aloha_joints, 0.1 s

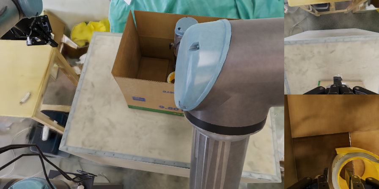R joints 98 -51 107 -146 -90 -72, 567 -70 52, 0 -1 -100, -98 18 0, 36. L joints 97 -81 105 -110 -107 102, 497 401 316, -2 -30 -96, 100 -6 0, 1. Camera 86 -29 889, 39 13 -91, 14 -99 -8
[1.697, -1.413, 1.825, -1.920, -1.867, 1.772, 0.01, 1.706, -0.889, 1.860, -2.547, -1.576, -1.256, 0.41]

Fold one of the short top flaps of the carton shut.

[1.626, -1.422, 1.848, -1.955, -1.871, 1.698, 0.00, 1.706, -0.966, 1.852, -2.463, -1.576, -1.256, 0.41]
